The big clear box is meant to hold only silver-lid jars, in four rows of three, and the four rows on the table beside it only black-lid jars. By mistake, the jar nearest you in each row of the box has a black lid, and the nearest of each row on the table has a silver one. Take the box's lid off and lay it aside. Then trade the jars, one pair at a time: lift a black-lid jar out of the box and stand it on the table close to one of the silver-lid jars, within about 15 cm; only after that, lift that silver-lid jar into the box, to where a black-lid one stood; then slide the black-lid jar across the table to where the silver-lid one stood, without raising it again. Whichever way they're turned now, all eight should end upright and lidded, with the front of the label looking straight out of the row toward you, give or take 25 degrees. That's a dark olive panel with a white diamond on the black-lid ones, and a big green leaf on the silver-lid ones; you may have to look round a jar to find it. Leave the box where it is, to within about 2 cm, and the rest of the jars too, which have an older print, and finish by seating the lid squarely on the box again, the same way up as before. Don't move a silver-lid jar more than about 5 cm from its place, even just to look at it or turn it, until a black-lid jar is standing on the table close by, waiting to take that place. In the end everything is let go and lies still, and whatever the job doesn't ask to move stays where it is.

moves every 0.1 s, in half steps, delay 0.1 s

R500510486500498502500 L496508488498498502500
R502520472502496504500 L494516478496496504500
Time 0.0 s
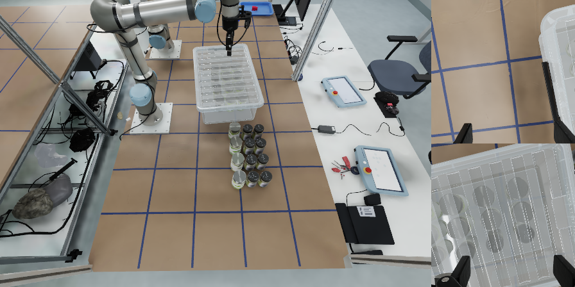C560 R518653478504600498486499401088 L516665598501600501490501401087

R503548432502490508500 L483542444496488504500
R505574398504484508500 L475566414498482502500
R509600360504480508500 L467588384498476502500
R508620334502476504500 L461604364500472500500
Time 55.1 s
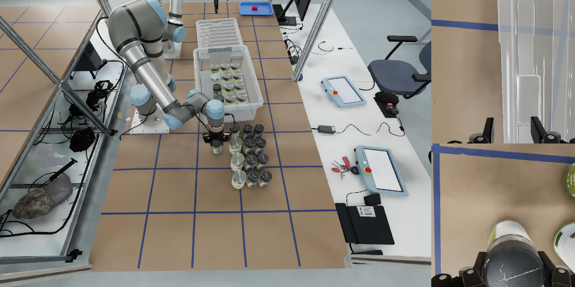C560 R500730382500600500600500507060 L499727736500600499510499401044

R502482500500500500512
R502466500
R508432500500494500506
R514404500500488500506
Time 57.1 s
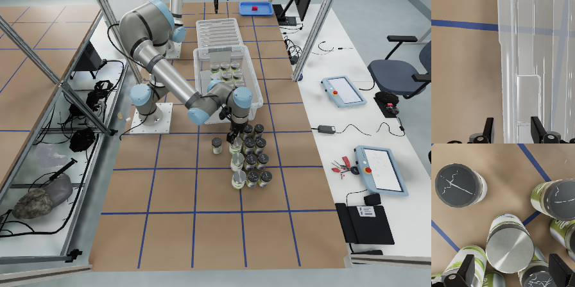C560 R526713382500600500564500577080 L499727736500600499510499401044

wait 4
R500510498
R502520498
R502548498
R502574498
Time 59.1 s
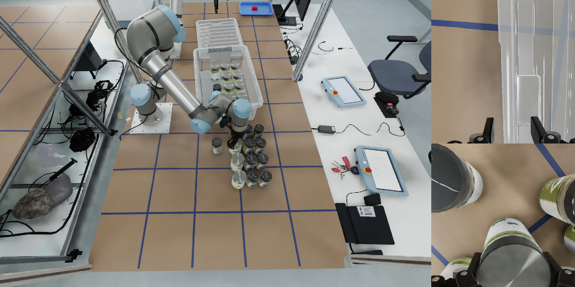C560 R527729382500600500564500577066 L499727736500600499510499401044

R498436500500500500460
R502406500
R502404498
R502412498
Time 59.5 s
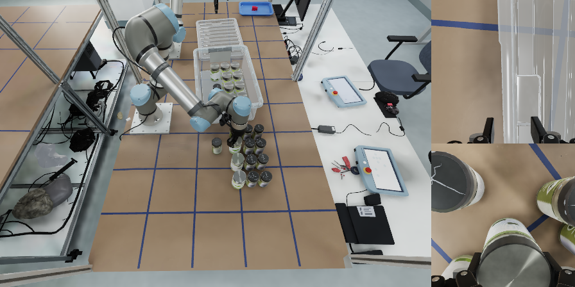C560 R526724382499600500564500577066 L499727736500600499510499401044

R502436498
R502458498
R502474498
R502484498
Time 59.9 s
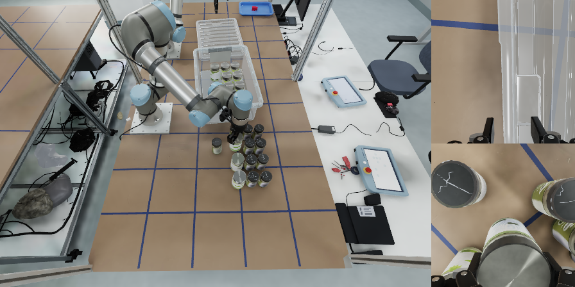C560 R526716382499600500564500577066 L499727736500600499510499401044

R502488498
R502490498
R502492500
R500494500
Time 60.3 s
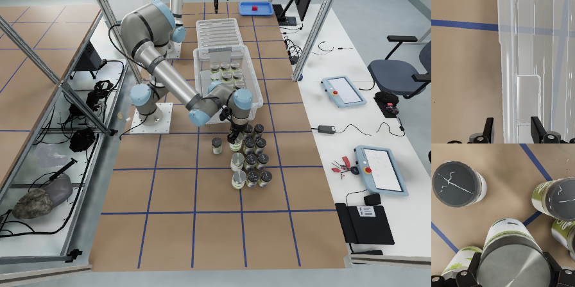C560 R526715382499600500564500577066 L499727736500600499510499401044

hold
hold
hold
hold
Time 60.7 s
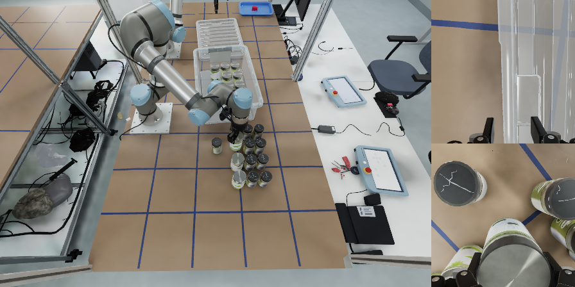C560 R526714382500600500564500577066 L499727736500600499510499401044

hold
R500488500
R500472502
R498426508500504500490
R498384514500506500490
R492348542500518500490
R487324568500526500490
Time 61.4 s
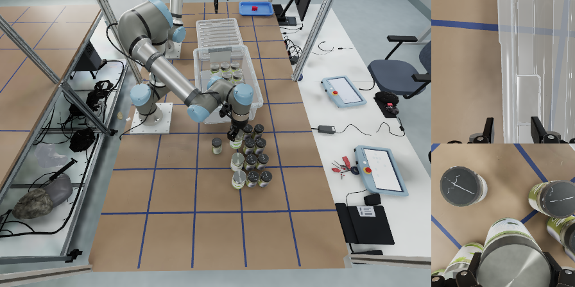C560 R526707382500600500565500576066 L499727736500600499510499401044

R475330610500542500490
R467344642500554500490
R460380676500566500490
R454412698500576498490
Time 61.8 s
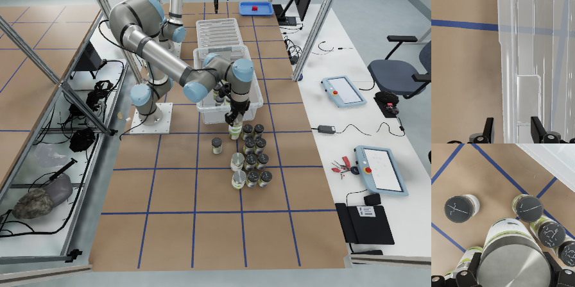C560 R524687394499600500576500565066 L499727736500600499510499401044

R450444713500582498490
R446472723500586500490
R444486727500586500490
R444494729500588500490
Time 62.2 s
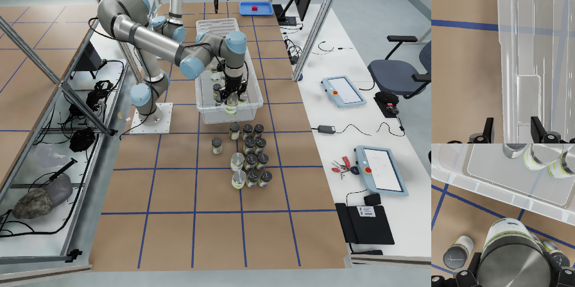C560 R518678419500600500593500537066 L499727736500600499510499401044

R444498731500588500490
R444500731500588500490
R444504729500588500490
R442508729500588500490
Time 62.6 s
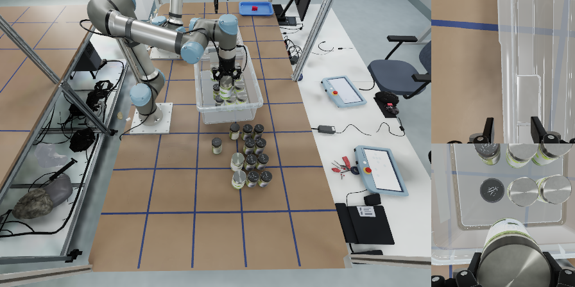C560 R512678447500600500600500501066 L499727736500600499510499401044

R444518727500588500490
R444528727500588500490
R446550723500586500490
R446570717500582500490
